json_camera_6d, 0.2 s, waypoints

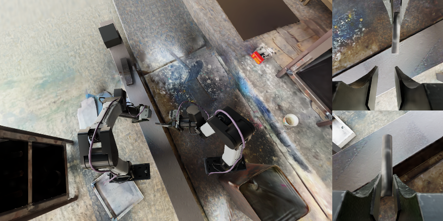R 18 85 920, -91 5 42, 13 -91 39, 19. L -100 37 856, 81 18 56, -6 97 -23, 28. Camera 1271, -1 -31 -95
{"right": {"position": [0.018, 0.085, 0.920], "rotation": [-0.399, -0.404, -0.823, 0.125, -0.913, 0.387], "gripper": 0.019}, "left": {"position": [-0.100, 0.037, 0.856], "rotation": [0.588, -0.153, -0.794, -0.058, 0.971, -0.231], "gripper": 0.028}}

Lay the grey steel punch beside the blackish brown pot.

{"right": {"position": [0.002, 0.073, 0.891], "rotation": [-0.337, -0.324, -0.884, 0.071, -0.945, 0.320], "gripper": 0.000}, "left": {"position": [-0.090, 0.049, 0.844], "rotation": [0.534, -0.226, -0.815, -0.066, 0.950, -0.306], "gripper": 0.028}}
